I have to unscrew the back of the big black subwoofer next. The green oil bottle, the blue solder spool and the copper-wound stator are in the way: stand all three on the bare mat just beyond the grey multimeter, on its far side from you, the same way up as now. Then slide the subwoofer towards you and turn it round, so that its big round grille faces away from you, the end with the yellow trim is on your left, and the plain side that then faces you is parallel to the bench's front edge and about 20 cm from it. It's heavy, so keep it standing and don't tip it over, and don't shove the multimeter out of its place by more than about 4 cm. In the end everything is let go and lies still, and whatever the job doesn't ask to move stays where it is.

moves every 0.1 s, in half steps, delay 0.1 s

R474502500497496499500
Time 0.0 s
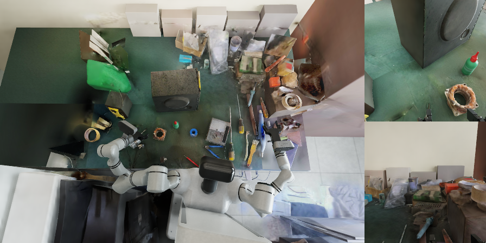C573 R625814342496528596600499505064e591805228 L434815331533582547583499444065e419787261

R445506500495490498500
R428508499495486498500e498494475
R429510498495488498500e504492470
R435508496494488496500
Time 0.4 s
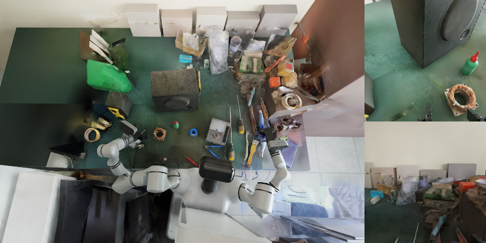C573 R613814342489530595599498512064e589805227 L434815331533582547583499444065e419787261

R458506499494492496500
R454506500495492498500
R437508501494488496500e513492479
R423508499494486496500e518490477
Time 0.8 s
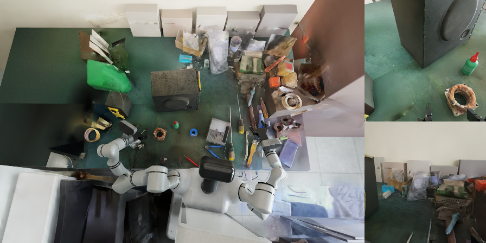C573 R602815342483534592598497519064e589804224 L434815331533582547583499444065e419787261

R459506496496492495500
R456506500497492497500
R439508501494488496500e514496496
R421506500494486496500e521494497
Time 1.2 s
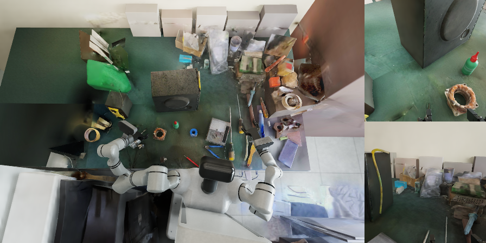C573 R590817342477538590596497527064e591803222 L434815331533582547583499444065e419787261

R456504500498492495500
R454504500498490495500
R439506501494488496500e515500513
R422504501495486498500e518500516
